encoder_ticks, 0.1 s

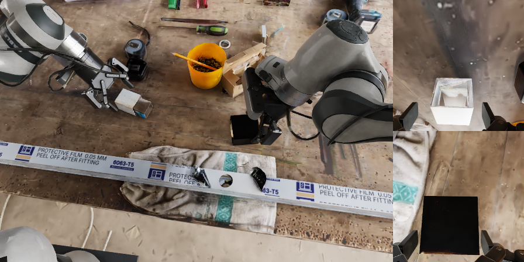R joints 120 -70 -110 -135 -74 134 -39, 431 -74 30, -8 34 -94, 98 18 -1, 89. L joints 30 31 -17 -121 -27 127 -39, 489 302 34, -19 -55 -81, 95 -31 -2, 89. Camera 77 7 698, 44 9 -89, 12 -99 -5
3409,1246,800,515,1202,3567,1603,89,2385,2404,1853,671,1745,3495,1602,89

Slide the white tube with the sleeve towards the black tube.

3418,1248,788,517,1180,3583,1625,89,2380,2416,1851,672,1744,3522,1613,89
